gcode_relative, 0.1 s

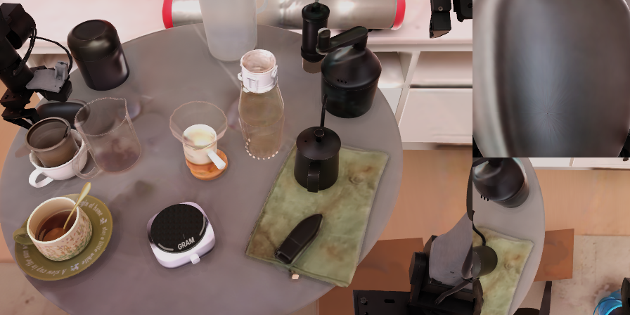R 276 -437 304, 46 3 -89, 3 -100 -2, 98. L 402 320 22, -2 -18 -98, -100 4 2, 90. Camera -254 -202 684, 63 12 -77, 8 -99 -9

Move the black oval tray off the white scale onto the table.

T2 G91 G1 X-1.3 Y1.4 Z4.8 A0.1 B0.3 C0.0 S98.2
